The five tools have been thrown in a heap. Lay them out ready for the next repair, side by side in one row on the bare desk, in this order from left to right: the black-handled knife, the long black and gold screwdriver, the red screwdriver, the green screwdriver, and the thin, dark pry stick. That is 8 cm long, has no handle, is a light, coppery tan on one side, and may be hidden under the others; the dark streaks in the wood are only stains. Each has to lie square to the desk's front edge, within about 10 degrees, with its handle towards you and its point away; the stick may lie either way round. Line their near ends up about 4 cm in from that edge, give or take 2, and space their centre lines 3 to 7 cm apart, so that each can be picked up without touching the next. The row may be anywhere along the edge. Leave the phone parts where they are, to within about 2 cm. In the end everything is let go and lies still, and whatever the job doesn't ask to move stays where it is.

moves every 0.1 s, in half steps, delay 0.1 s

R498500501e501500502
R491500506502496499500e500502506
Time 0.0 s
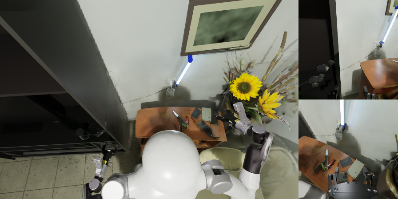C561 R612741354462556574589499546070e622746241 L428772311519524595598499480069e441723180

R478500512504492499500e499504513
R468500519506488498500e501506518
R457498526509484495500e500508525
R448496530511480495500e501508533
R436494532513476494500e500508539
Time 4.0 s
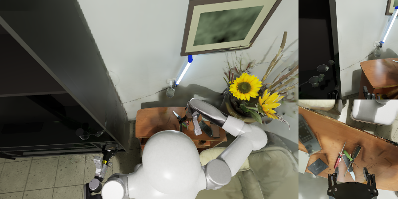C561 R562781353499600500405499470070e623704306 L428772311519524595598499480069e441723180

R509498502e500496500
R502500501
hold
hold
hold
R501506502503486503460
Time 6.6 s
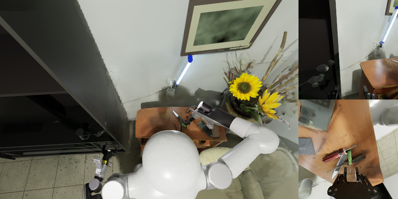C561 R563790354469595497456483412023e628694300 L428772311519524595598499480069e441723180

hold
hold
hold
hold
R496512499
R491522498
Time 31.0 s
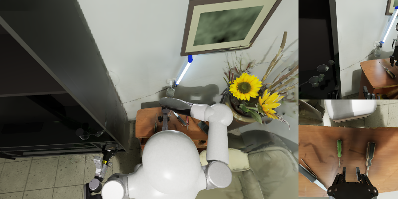C561 R529797362498600491400498504029e587696327 L428772311519524595598499480069e441723180

R703506539493506498500e611516458
R690506515491506498500e598514455
R656506502491506498500e576510459
R600506496496504499500e547508473
R540504495e521504486
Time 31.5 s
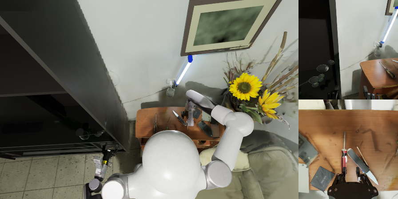C561 R570798367499599486400500506029e607698319 L428772311519524595598499480069e441723180

R509502495
R499502496
R501502496
R501502496
hold
hold
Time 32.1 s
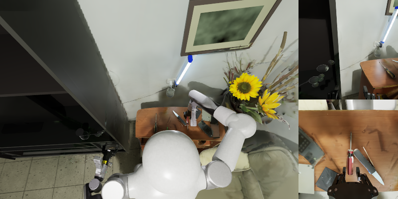C561 R571799367499599485400500507029e610699318 L428772311519524595598499480069e441723180

hold
R501510496
R500518492502502499500
R500526492
R498526494
R499524496
R498516499
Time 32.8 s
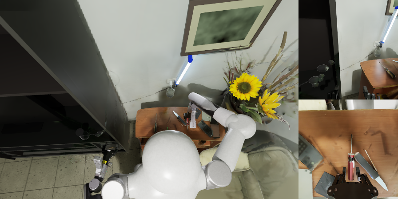C561 R571804365499599486400500507029e610701317 L428772311519524595598499480069e441723180

R498512501
R498510501
R498508499
R498506501500500500492
R498506501500500500492
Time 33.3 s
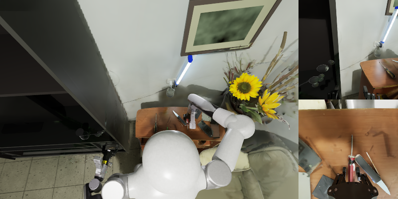C561 R571806365499599486400500508028e609702318 L428772311519524595598499480069e441723180

R498504501500500500480
R498502501500500500484
R498500501500500500489
R498500501500500500489
R498500501500500500489
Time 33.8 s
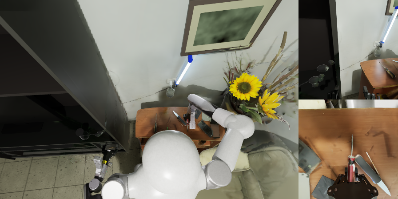C561 R571807365499599486400500507019e609702318 L428772311519524595598499480069e441723180

R498488501
R500476500
R501468504
R503466503
R501466502
R501468502
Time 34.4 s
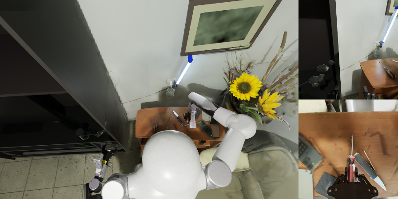C561 R570800365499599486400500508019e610700317 L428772311519524595598499480069e441723180

R503482503
R503492503
R502496501
R502496501
hold
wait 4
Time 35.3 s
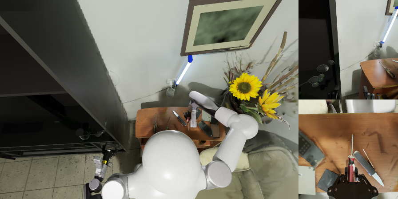C561 R571798365499599486400500508019e611698317 L428772311519524595598499480069e441723180

hold
R491502496500516500490
R482502494499530498490
R478502494499536498490
R476500494499536498490
R475502492499536498490
R476502494500536500490e491482505
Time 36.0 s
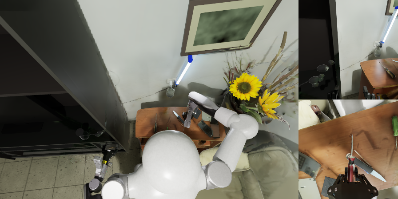C561 R565798363496599486408502539019e611697317 L428772311519524595598499480069e441723180

R473500493500534500490e491480505
R479498497499534498490
R476500494499536498490
R476502494499536498490
R475502490498536501490
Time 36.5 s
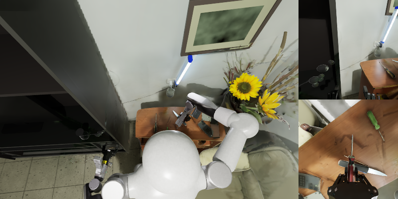C561 R559798362492599488426503567019e610695317 L428772311519524595598499480069e441723180

R475504490498536501490
R475504492498536501490e495492503
R475504492498536501490e493490504
R478500496499534498490
R476500494499534498490
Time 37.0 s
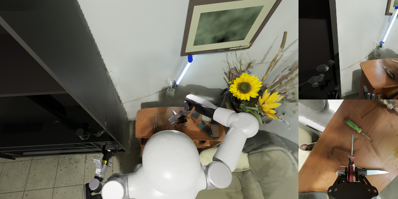C561 R554799360488599489452504588019e610695317 L428772311519524595598499480069e441723180

R473502493500536500490
R475504490498536501490
R477504490498536501490
R477504492498536501490
R477504490498536501490
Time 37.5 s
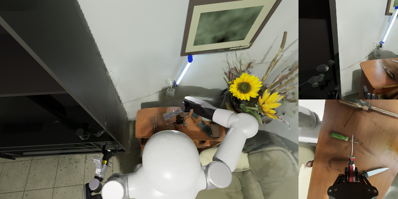C561 R547799358485599493484505599019e610697317 L428772311519524595598499480069e441723180

R477504492498536501490
R477504490498536501490
R477506490498536501490
R477506490498536501490
R477506490498536501490
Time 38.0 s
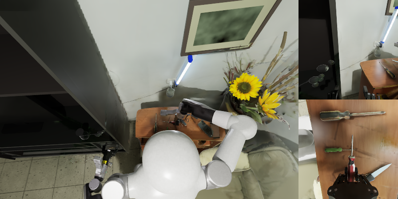C561 R541799357483599497517506598019e611702316 L428772311519524595598499480069e441723180

R476504488499536502490
R476506488499536502490
R478506487498536501490e499532496
R476508486496536501490e496528499
R476504488498534501490
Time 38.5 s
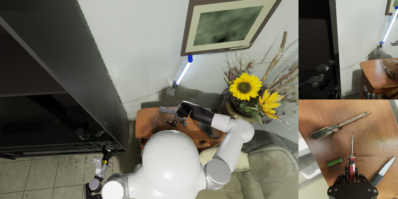C561 R536800355482598503550506587019e612710315 L428772311519524595598499480069e441723180

R476506488498534501490
R475508484499534502490
R472506487499534502490e487486512
R474504488498536501490e484472519
R479498499501534498490
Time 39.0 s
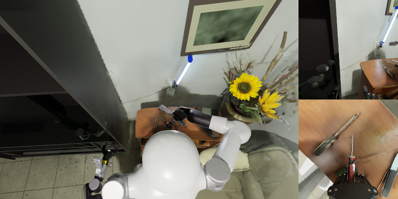C561 R530801353482598508575509565019e610714315 L428772311519524595598499480069e441723180

R476500496500534500490
R475502492501534502490
R476504488501534502490
R476504486498534501490
R474504488498534501490
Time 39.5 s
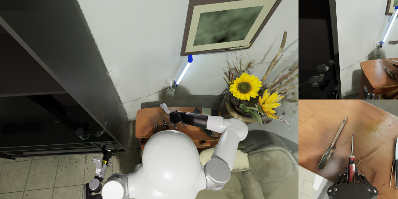C561 R525801352485598513593509537019e606714318 L428772311519524595598499480069e441723180

R472502489501534502490
R472504487501534502490
R472504487501534502490
R474506486499536502490
R476508488499536502490
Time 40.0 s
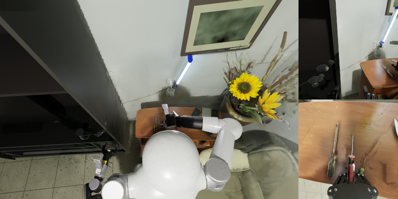C561 R519801350489598519599510504019e602719319 L428772311519524595598499480069e441723180

R483518490498518501490e482536496
R487524491e488534493
R496520493
R497510495
R498508499
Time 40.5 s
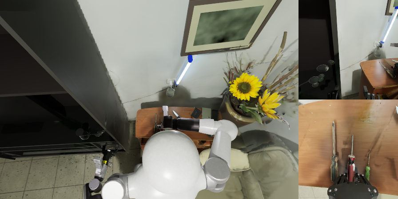C561 R517804349491598519599510496019e599723319 L428772311519524595598499480069e441723180

R498510499
R499512498
R499508496500500500514
R499506496500500500508e498514494
R497502497500500500506e499512496
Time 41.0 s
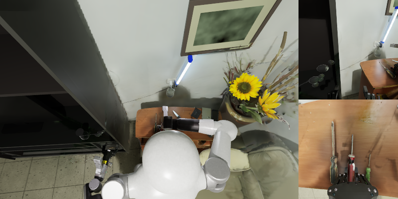C561 R517806349490598520599511495027e599724319 L428772311519524595598499480069e441723180

R499504496
R499502496
R499502496
R499490498
R499478498
R499468502
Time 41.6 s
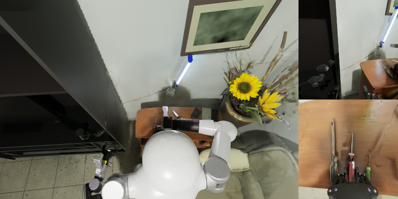C561 R516804348491598518599510496027e599725319 L428772311519524595598499480069e441723180

R500474506
R502474506502500499484
R501470504502500499484
R500474506502500501488
R502486506504458493500
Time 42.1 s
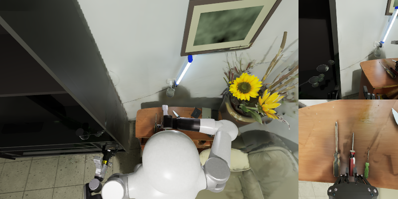C561 R516798348490598519599511496011e599722319 L428772311519524595598499480069e441723180

R503494503508416483500
R505494509511402480500
R502494508513400480500
R502496508513400478500e486450518
R501496504511402478500e484450519
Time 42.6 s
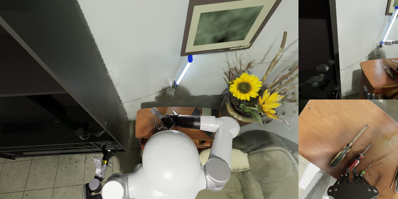C561 R516799348490598518567493574010e598714322 L428772311519524595598499480069e441723180

R505492509511402478500
R503494505511402478500
R504498501510392477500e450368524
R509496502513378472500e428332524
R519490509512406474500e440366514
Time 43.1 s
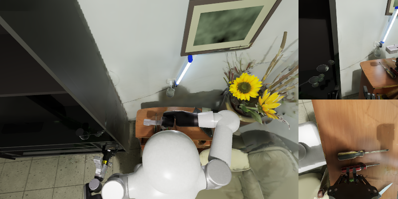C561 R513799347486597518497481598010e593702325 L428772311519524595598499480069e441723180

R530490511509446479500e464418504
R514490513506488492500
R499496504
R499498502
R499496502
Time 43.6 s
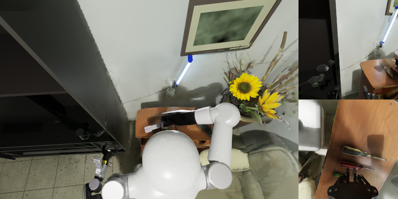C561 R516798349491598519473479594010e587689327 L428772311519524595598499480069e441723180

R499496502
R499498502
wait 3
R497498503501498502500e500498500
R490498509502494506500e504500499
R481494515505490509500e508502498
R477492523507486512500e512502497
R469490525507482517500e515504496
R467488525509476518500e519506495
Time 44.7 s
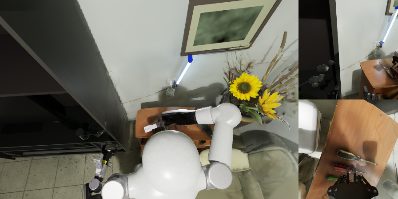C561 R510795353479595523465471589010e589689326 L428772311519524595598499480069e441723180

R465484526511472518500e521506494
R468482519511466518500e523506494
R471480516511460518500e527506491
R482482509512456513500e530508490
R494486502513454509500e530508490
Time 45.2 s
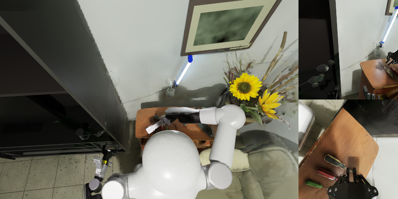C561 R501790358457588522442455568010e595690324 L428772311519524595598499480069e441723180

R504490493512452505500e530508488
R520498489512448499500e532508487
R537506484513446494500e532510487
R553516482511448489500e531508485
R570524481510448483500e529508486
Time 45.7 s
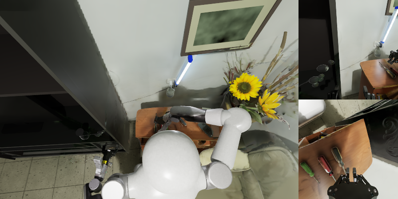C561 R507789354451587509417450526010e602691322 L428772311519524595598499480069e441723180

R585528484510448477500e529508486
R596530489509452473500e529508484
R604530493509456471500e527508485
R609530498509460471500e527506485
R612526501506464469500e525506485
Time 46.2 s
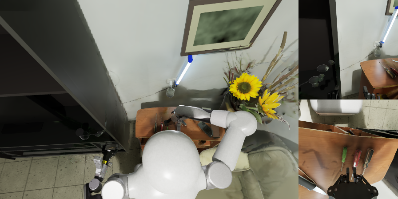C561 R531796352472596500406472482010e608693318 L428772311519524595598499480069e441723180

R611524504504468468500e521506486
R601518506503472472500e518506489
R589512507503478474500e516504490
R574508507503484479500e512504491
R555506504500488485500e509504494
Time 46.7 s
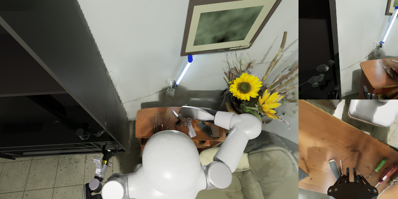C561 R554800354496600500409497458010e612694316 L428772311519524595598499480069e441723180

R533504501499494490500e507502496
R514502498e503502497
R503502497
R503502497
R503502497
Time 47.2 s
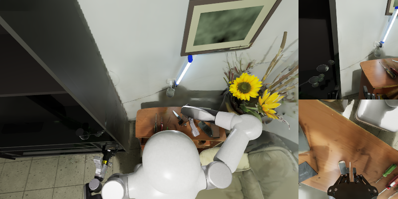C561 R559800354500600500410500456010e613695315 L428772311519524595598499480069e441723180

R503502497
R504502499
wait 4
R499510502
R497518505501498502500
R495526503
R496530499
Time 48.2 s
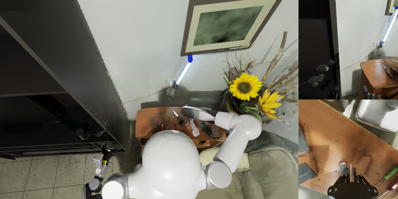C561 R559803355500600500411500455010e613696315 L428772311519524595598499480069e441723180

R498522499
R499514498
R498510501
R498510501e489496507
R498508501e489494507
